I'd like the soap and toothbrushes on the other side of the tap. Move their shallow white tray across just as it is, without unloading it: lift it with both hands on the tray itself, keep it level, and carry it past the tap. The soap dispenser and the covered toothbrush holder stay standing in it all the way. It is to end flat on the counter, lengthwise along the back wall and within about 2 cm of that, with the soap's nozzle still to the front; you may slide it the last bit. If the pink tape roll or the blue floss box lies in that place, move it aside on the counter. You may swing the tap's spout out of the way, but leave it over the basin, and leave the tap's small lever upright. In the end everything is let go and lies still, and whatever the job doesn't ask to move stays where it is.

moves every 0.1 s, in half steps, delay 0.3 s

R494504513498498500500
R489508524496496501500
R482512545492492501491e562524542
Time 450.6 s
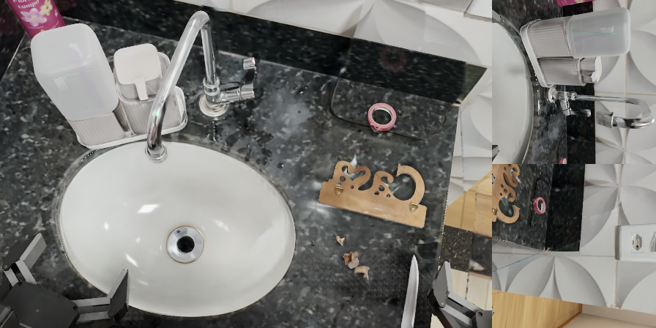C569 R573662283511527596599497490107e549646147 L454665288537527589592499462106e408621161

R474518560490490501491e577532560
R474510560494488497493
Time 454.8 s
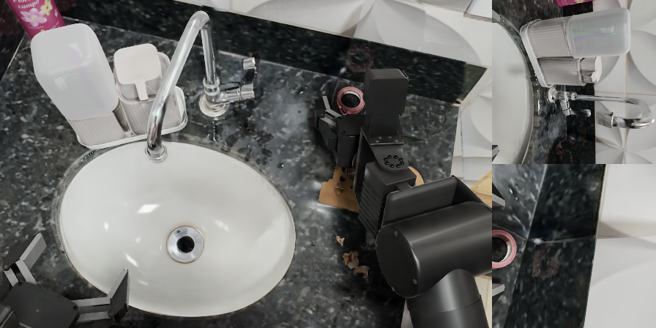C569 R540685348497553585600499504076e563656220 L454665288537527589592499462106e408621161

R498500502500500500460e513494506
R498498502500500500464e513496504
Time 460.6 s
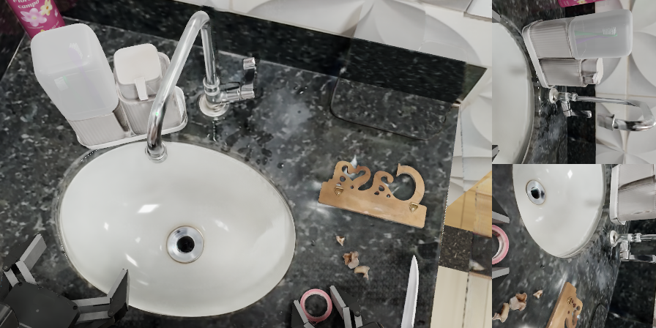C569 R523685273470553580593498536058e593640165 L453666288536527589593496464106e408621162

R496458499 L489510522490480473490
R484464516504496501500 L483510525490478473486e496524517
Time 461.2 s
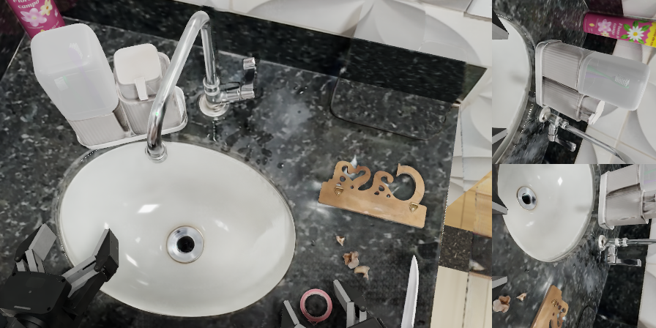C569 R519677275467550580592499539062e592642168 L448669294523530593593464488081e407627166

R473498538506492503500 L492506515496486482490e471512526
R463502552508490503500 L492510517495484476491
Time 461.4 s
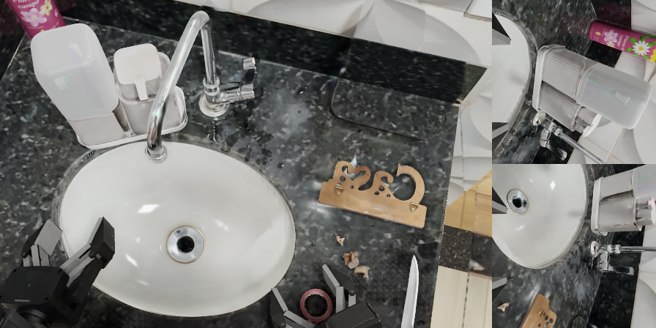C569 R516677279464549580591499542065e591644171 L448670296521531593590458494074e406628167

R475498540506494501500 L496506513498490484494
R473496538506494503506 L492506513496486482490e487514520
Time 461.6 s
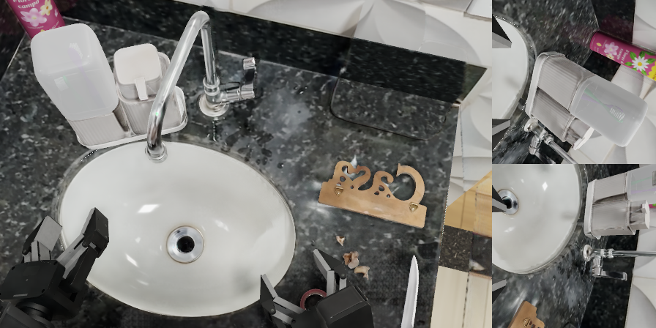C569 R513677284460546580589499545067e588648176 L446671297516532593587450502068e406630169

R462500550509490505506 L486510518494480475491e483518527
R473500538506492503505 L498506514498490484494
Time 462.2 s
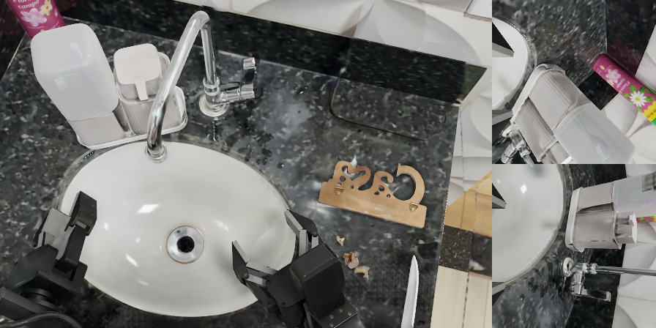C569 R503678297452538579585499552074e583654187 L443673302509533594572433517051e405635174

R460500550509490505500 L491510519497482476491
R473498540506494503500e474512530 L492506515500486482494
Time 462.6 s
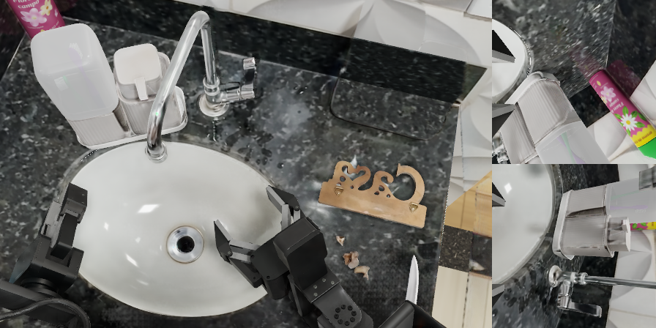C569 R496678306446532578582499558076e579656195 L440675305502535594558423527038e406638177

R475500538505494503500 L498506514500488484494
R473498540505494503500 L496504517500486484490
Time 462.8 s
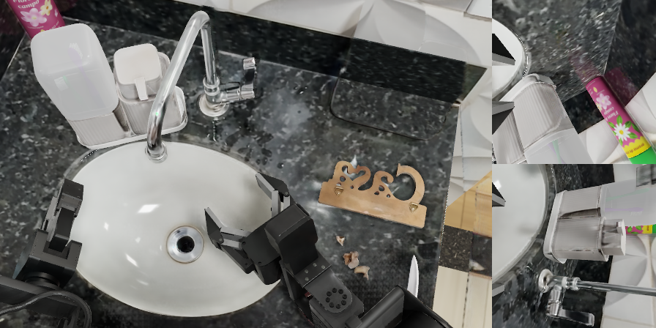C569 R494678309443530577580499560078e576657199 L439676306499535594551420531034e407640178

R464502545506492503500 L488510518499480476491e509522523
R475498536504496501500 L492504513500486482494e492514527
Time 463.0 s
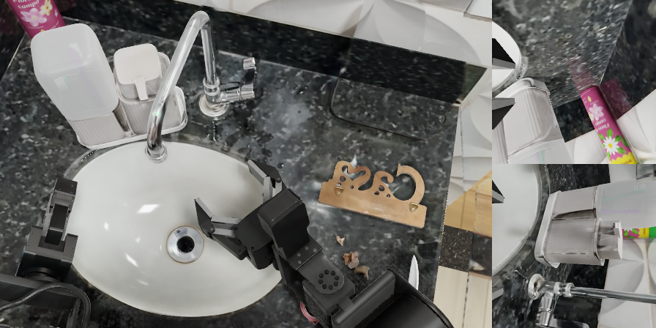C569 R491678314441528576579499562082e573658202 L439677308497535594544416533029e407642180

R475500526502498502500 L496504515502490486490
R471502526 L492506517501484482491
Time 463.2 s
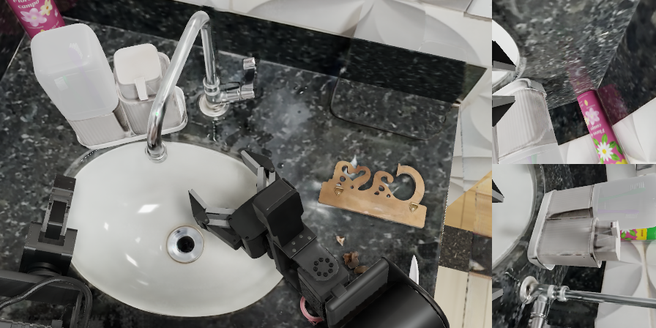C569 R488678318438525574577499564083e571658206 L437678309492537593533413537021e408644182

R473502522 L494506515501484482494
R476500519 L496504513502488484494e492514529
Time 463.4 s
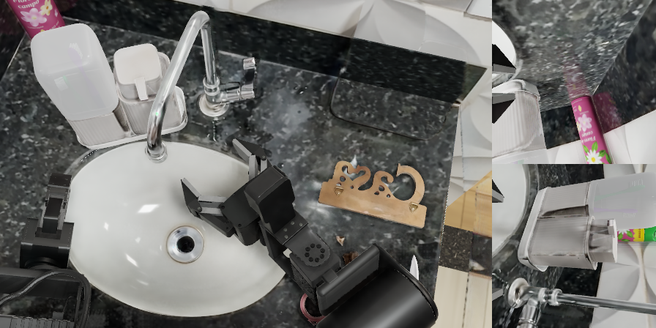C569 R486678321438524574576499565083e568658209 L436678310491537593528412538017e409646184

R480500515e498492529 L493504511500490486495e478510533
R484498512e504490528 L500502512501494490500
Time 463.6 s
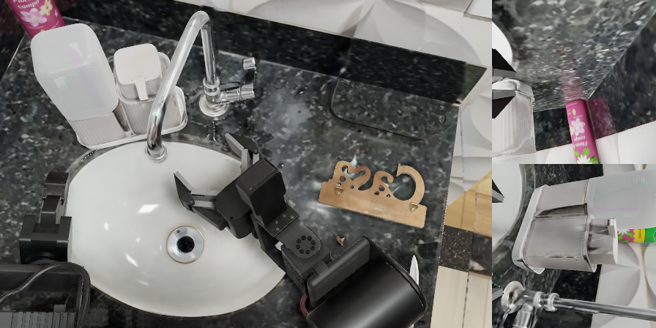C569 R483679323437524574576499565083e566658211 L435679312488537592519410539012e410647185

R488500512 L497502508501492492500
R489502512 L497504506501492492500e495508521
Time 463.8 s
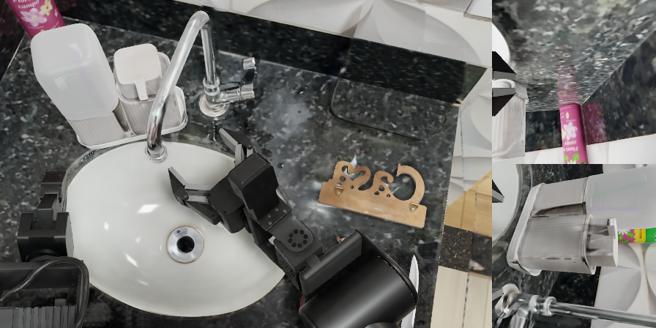C569 R480679325437524574576500565083e565658214 L434680313486538591512409540005e410648188

R491498507 L499502506501496494500e481504525
R491498507 L501498508501498496496
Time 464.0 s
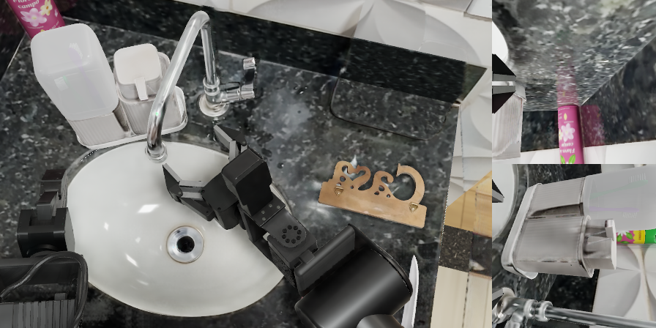C569 R480679326437524574576499565083e565657216 L434680314485538591509409540004e409649189

R489500508e503492522 L499500508501494492500
R491500507e509490523 L499502506501494494500
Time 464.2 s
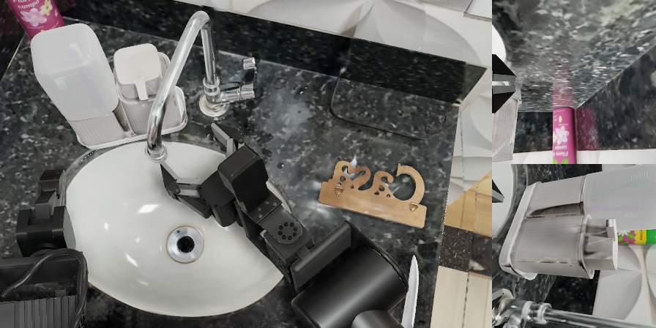C569 R479679326437524574576499565083e564657217 L433680314484539591505408540004e409650191

R497500505 Le490502514
Le486498512
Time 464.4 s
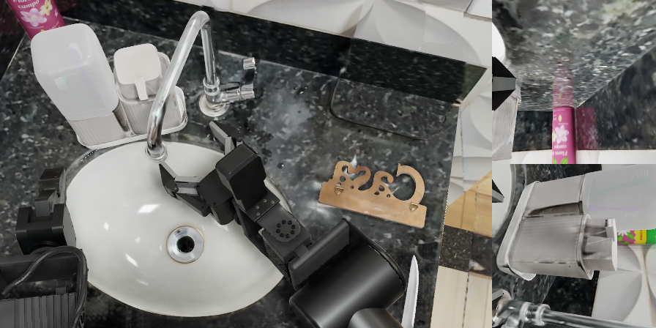C569 R477679327437524574576500565083e564657218 L433681315483539591502408540000e409650192

hold
hold
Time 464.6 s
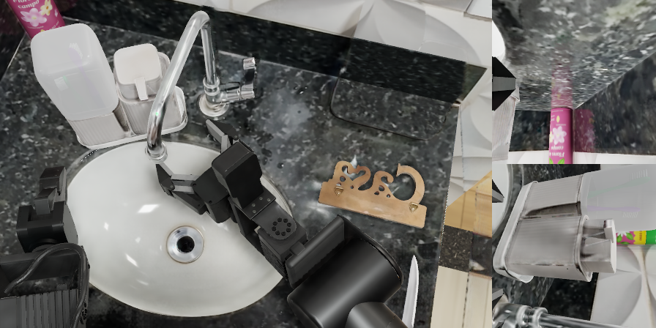C569 R477679328437524574576499565083e565656220 L433681315482539590500408540000e409651193

hold
hold
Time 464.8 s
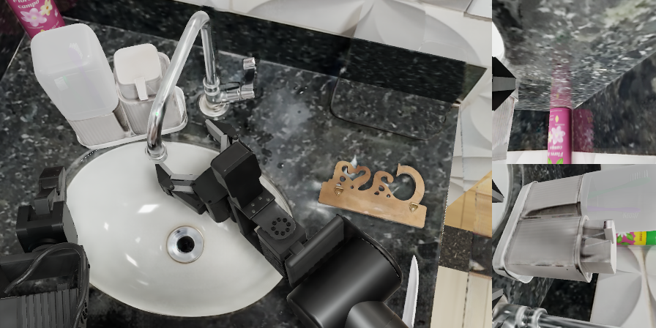C569 R477679328437524574576499565083e565656220 L433680315482539591501408539000e408651194

hold
R499502504 L499502506
R495504509 L498504512
R484506516 L496508529
R477506521 L496512543
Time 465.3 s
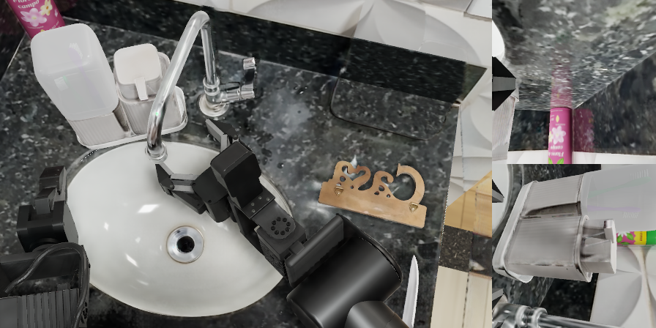C569 R477680328437524574576499565083e565656220 L433681315482539591501408539000e408651194

R473508526e483488537 L495510551e493516551
R474508528e483484541 L495510553e493514553
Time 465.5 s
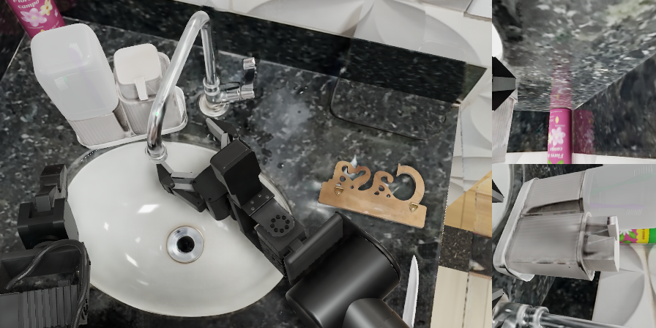C569 R476680329438524574576499564083e563656221 L433682318483539590501408540000e408652196

R478506527 L499508551
R479504523 L498508547
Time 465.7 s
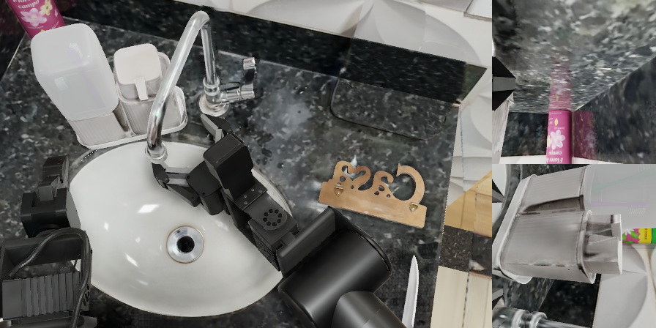C569 R474682332438524574576500564083e561655224 L432684323482539590500408540000e408654201

R482502517 L499504538
R484500512 L500500532
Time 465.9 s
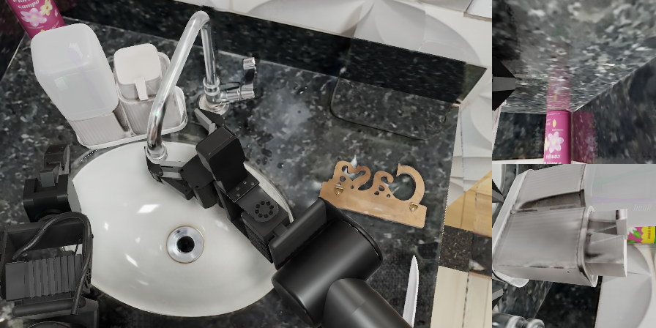C569 R472683335438524574576499565083e559654228 L432685327482539590501408540000e408655205

R487498508e499488522 L507500521
R489498506e505486524 L510500513
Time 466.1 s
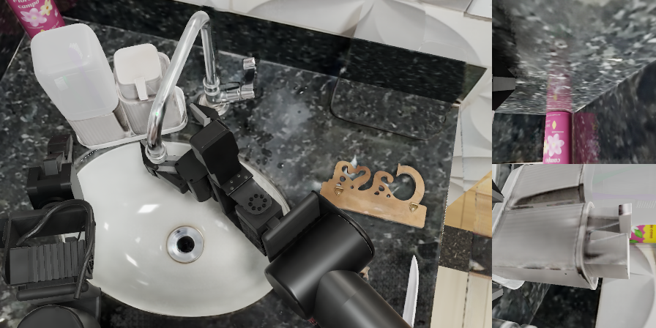C569 R470683337438524574576499564083e557653229 L432686331482539590501408540000e409656208

R495498505 L513500506
R496498501 L510500503e495500511
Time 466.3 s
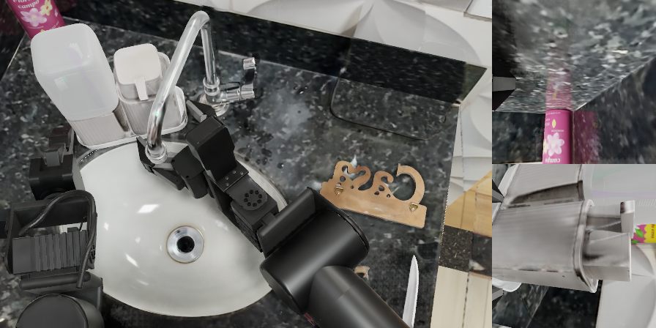C569 R468683337438524574577500564083e556652231 L432686334482538591501408539000e410657210

R494498497 L512500500e493500511
R489498495 L514500502
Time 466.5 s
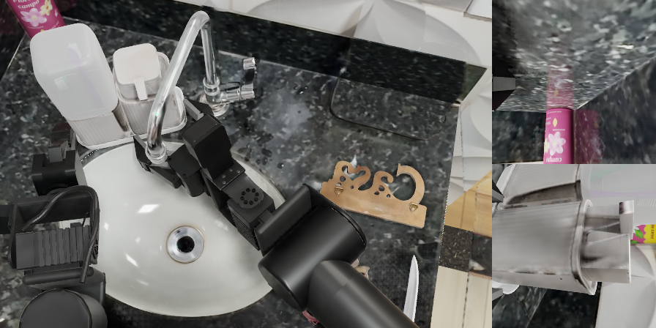C569 R468683338438524574576499565083e557651233 L433686335482538591501408539000e410657212

R484498484500492500500e512490512 L516500502
R476496475500484500500e516488514 L519500503
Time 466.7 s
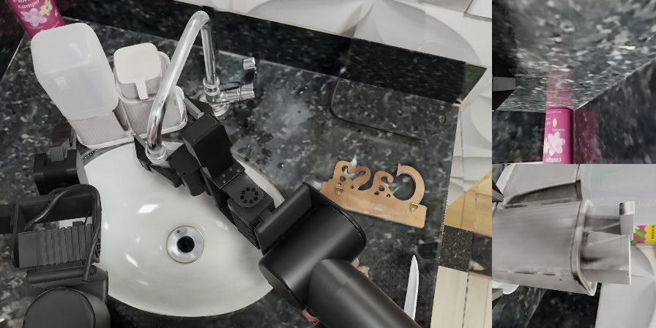C569 R468683338438524575577499564083e557651233 L433686335481538590501408539000e410657213

R475498467502476500500 L513500506
R470496458500472502500 L505500509
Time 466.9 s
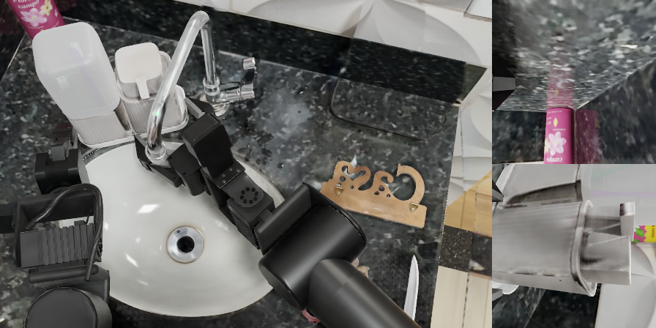C569 R468683338437524574576499565084e558650234 L433686335481538590501408539000e410657213

R467496454498472502500 L497502510
R465496452498472502500 L493502511
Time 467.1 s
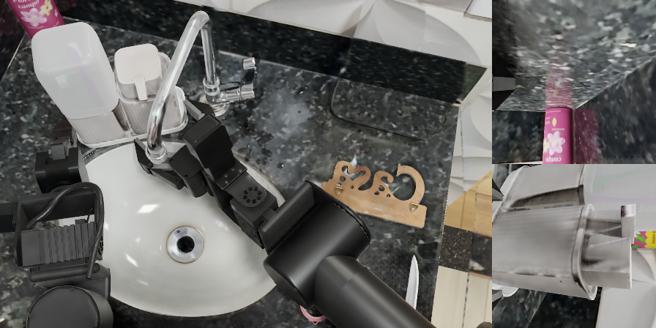C569 R468683336433524570572498569086e560649235 L433686335480538590501408539000e410657214

R463498455500474502500 L493502511
R465498454500476502500 L495502509
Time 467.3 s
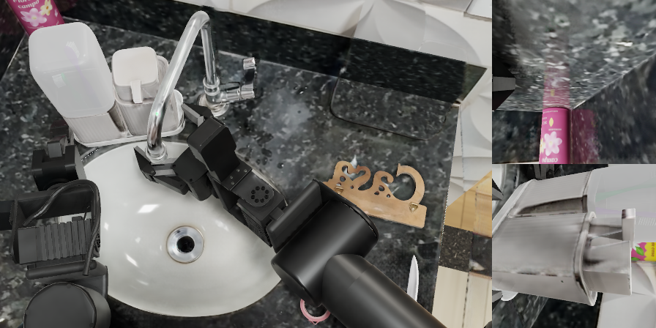C569 R467683333427525564566498575086e562649235 L431686337480538590500408539000e409657214

R473500463500480502500e508490511 L493502507500506498500
R480502472500484502500e506490513 L491502505500506498500
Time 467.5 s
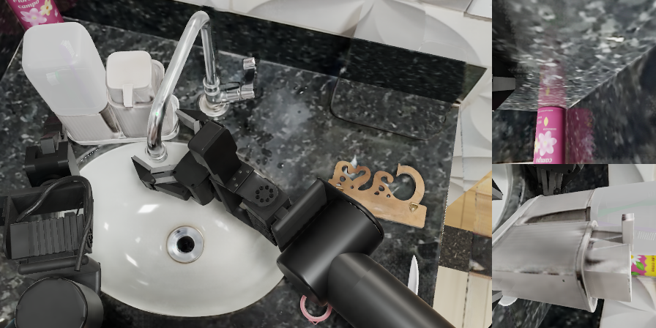C569 R465683330423524558560498580086e563648236 L428686338480538590500408539000e408657215

R488504484500490500500 L494502499
R497504494 L495500497
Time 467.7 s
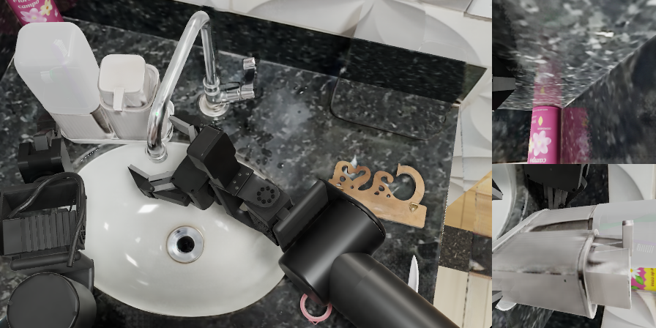C569 R464683327419524554555499583086e564647236 L426686339481538591500408539000e406656215

R498504500498496498505 L495500497
R499504504497498496505 L494500497
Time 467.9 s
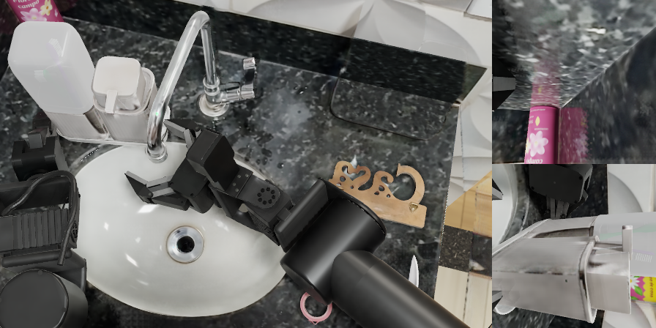C569 R463683326417523551552498585086e564647237 L425686339482538591500408539000e405655215

R496498517497500494510 L496500499
R495498521497500494507
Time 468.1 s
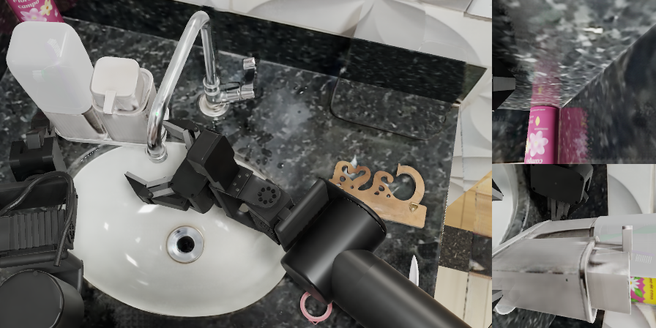C569 R463684326417524550551499586086e564646238 L425686339483538591500408539000e404655214

R495494521497500496505
R498498516
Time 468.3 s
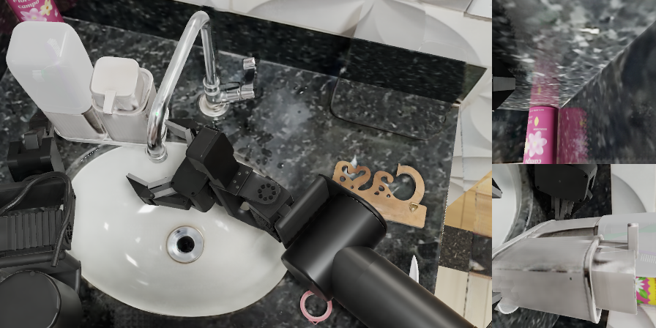C569 R463685327418527550551499586091e564646239 L424686339483538591501408539000e404655214

R498498516500498498500
R496498517497498496500e495482523
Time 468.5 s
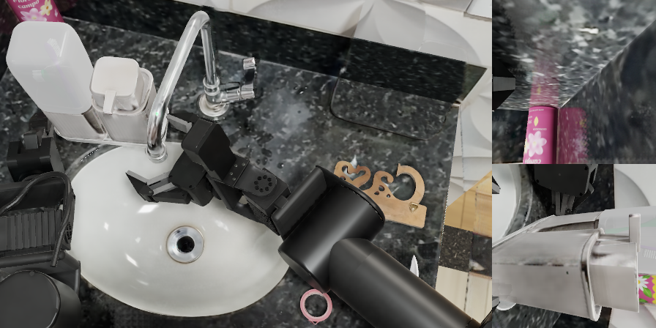C569 R463685329418529549551499586095e563645240 L424686339483538591501408539000e404655214

R496496517497498494500e495480525
R497498510
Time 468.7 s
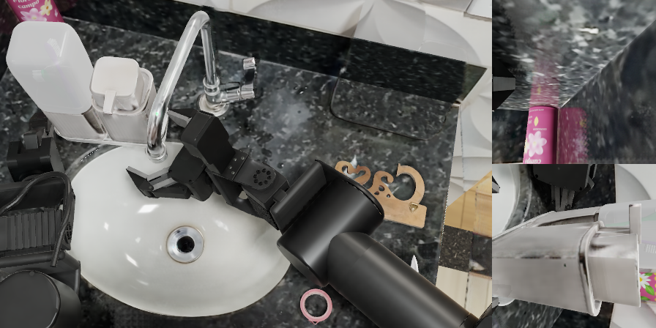C569 R463685331418530549551499586096e562644242 L424686339483538591501408539000e404655214

R497498505
R496502501497498496500
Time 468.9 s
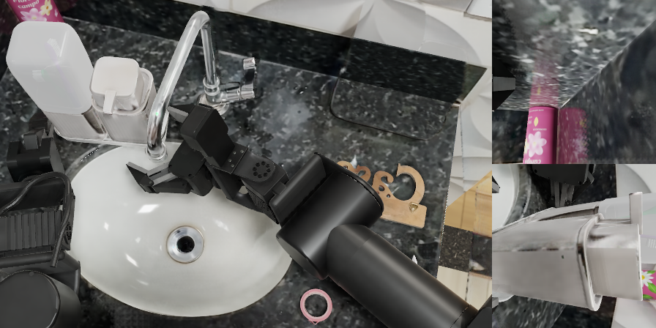C569 R463685333418532548551499586096e561642244 L424686339483538591501408539000e404655214

R496500501
R496494501
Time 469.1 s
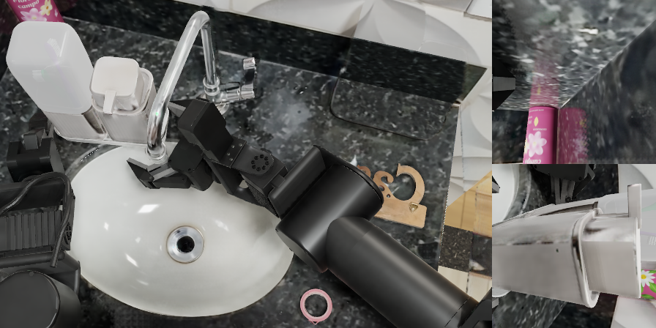C569 R463685333419533548550499586096e561641245 L424686339483538591501408539000e404655214

R496496499
R496498499
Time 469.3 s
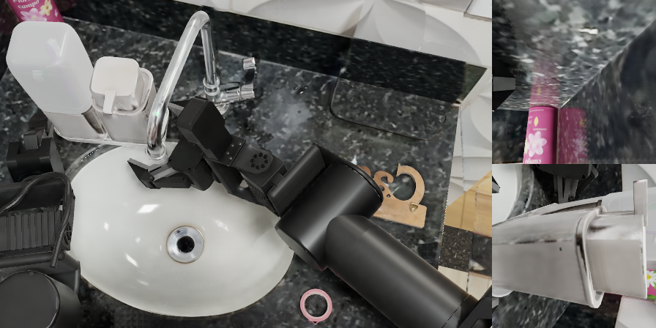C569 R463685334419535547550499587096e561641245 L424686339483538591501408539000e404655214

R498498498
hold
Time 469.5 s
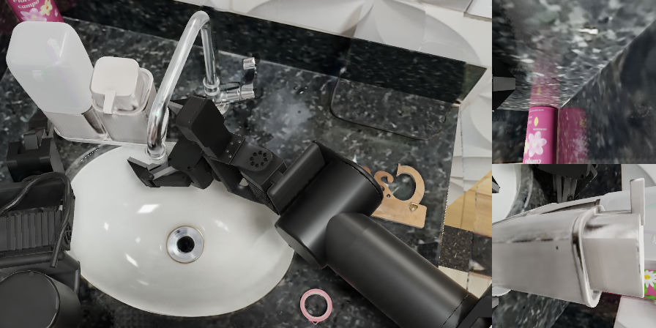C569 R462685333419534547550499587096e561641245 L424686339483538591501408539000e404655214

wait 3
R498500502
R497500506
R495500509 L502500502
R493500509 L505500503
R500500512502500500464 L505500503
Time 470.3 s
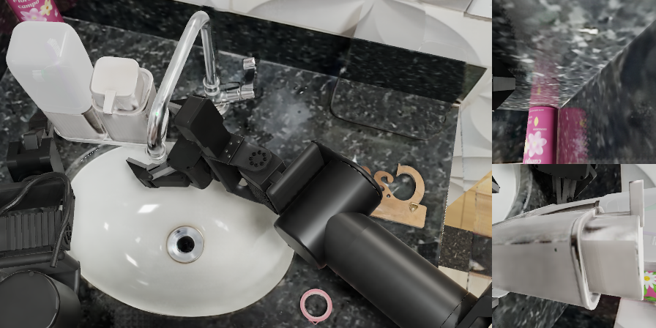C569 R462685334419535547550499587096e560641246 L424686339483538591501408539000e404655214

R504498514502500502464 L504502501
R503500508500498500460 L504502501
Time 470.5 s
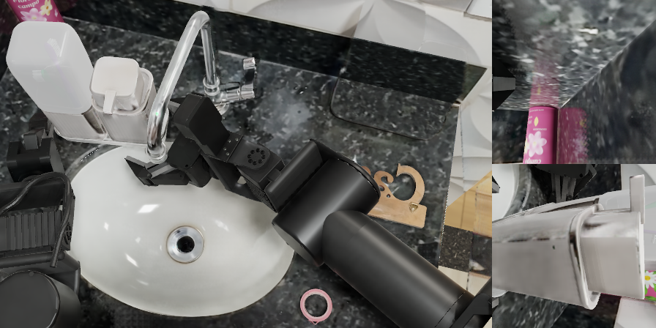C569 R461685335419535547550499587096e559640246 L425686339483538591501408539000e404655214

R493504495498496500460e499494506 L508502501
R493504493498498500460 L510502501
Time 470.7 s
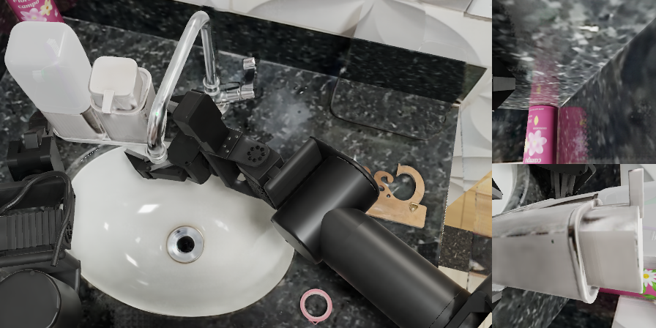C569 R463684337419533548550498586071e559640247 L424686339482538591501408539000e404655214

R493506493500498498460 L510502501
R493504493 L510502501
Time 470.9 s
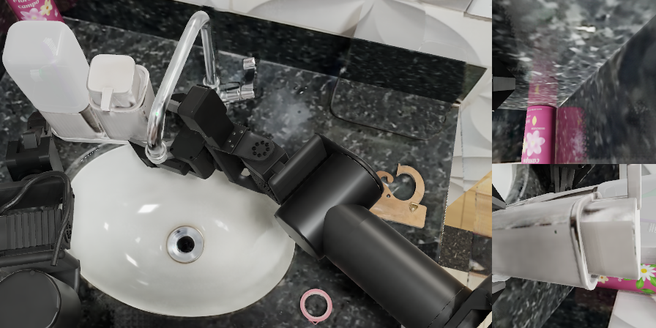C569 R463684337419533548550498587071e559640247 L424686339482538591501408539000e404655214

R493504491 L512502500
R493504491 L514502502
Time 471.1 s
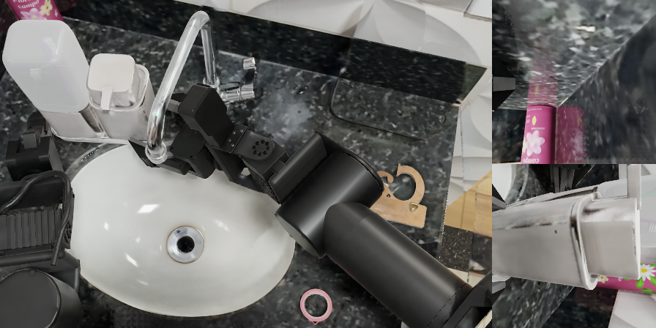C569 R463684337419534548550498587071e559639248 L424686339482538591501408539000e404655214

R488504489 L518502501
R486502488 L520502501
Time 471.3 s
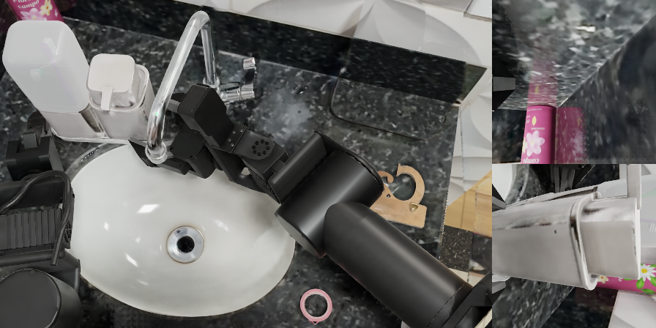C569 R463684337419534548550498587071e559639248 L424686339482538591501408539000e404655215

R479500483 L530502500
R473496480 L538502501
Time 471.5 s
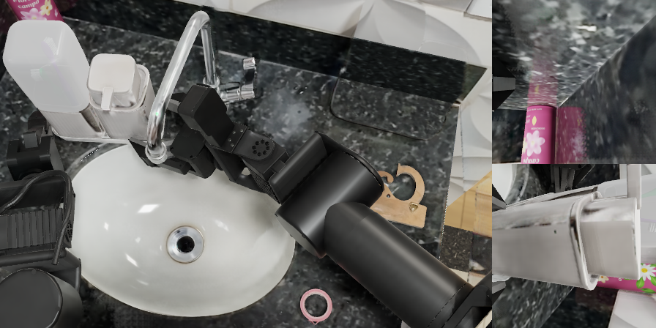C569 R463684338419534548550498587071e559639248 L424686340481538591501408539000e404655215

R469494478 L544502500
R464492475 L551502501499506496500
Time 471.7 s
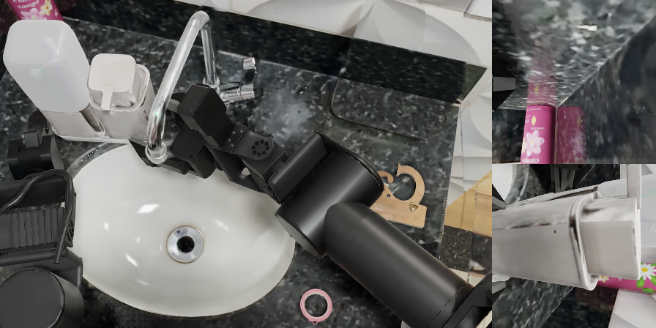C569 R463684338419534548551497586071e559639248 L424686340480538590501408539000e405655215

R464484475499494504490 L550498499499508496500
R462478473499494504490 L550492499497510496500
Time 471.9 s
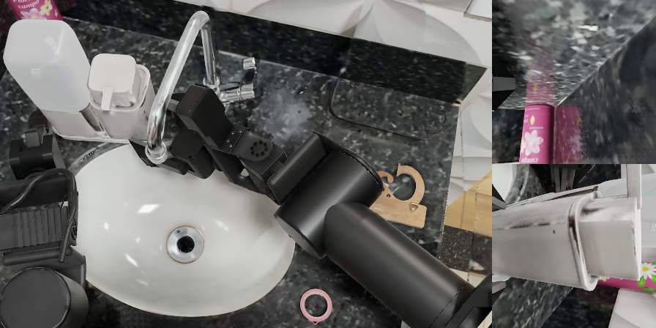C569 R463684338420535549551497586071e560639248 L424686340479538590501408539000e406656216

R462468473499492504490e505488509 L548482497499512496500
R460458475501492506490e506486511 L546472498501512494500
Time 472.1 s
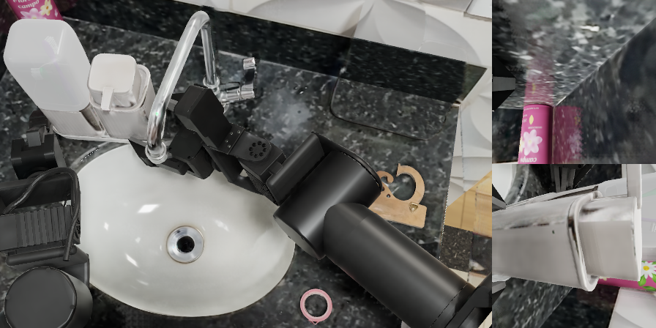C569 R464684338421536550552497585071e560639247 L424685340477537590501408539000e407656216

R456456476503490506490 L542480496499512496500
R454458474503490508490 L538486499499510496500
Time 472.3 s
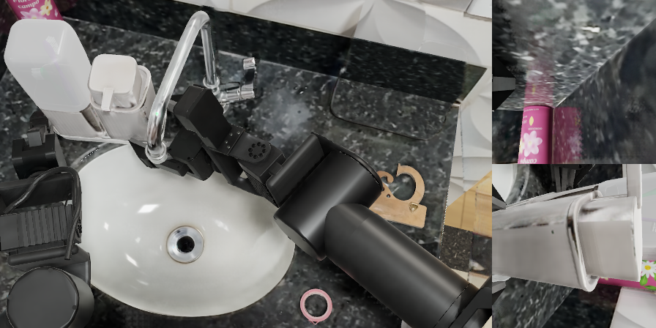C569 R464684337422537550553498585071e561639248 L424685340477538589501408540000e407656216

R454464474503490508490 L538494499499510496500
R454468476501490508490 L538498499499510496500
